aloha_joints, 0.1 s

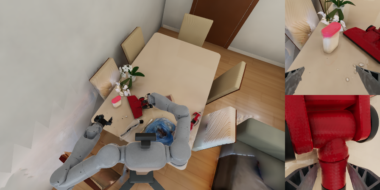R joints -13 -71 -22 -60 20 26 33, 570 -64 32, 40 11 -91, 89 18 41, 40. L joints 162 -30 -131 -132 -65 18 6, 352 305 169, 78 -21 -59, -25 -97 1, 83. Camera -146 38 1389, 50 -3 -86, -1 -100 2
[2.835, -0.516, -2.294, -2.300, -1.127, 0.319, 0.098, 1.00, -0.219, -1.243, -0.384, -1.051, 0.351, 0.452, 0.574, 0.48]

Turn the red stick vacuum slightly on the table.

[2.835, -0.516, -2.294, -2.300, -1.127, 0.319, 0.098, 1.00, -0.221, -1.160, -0.365, -1.160, 0.387, 0.569, 0.527, 0.00]
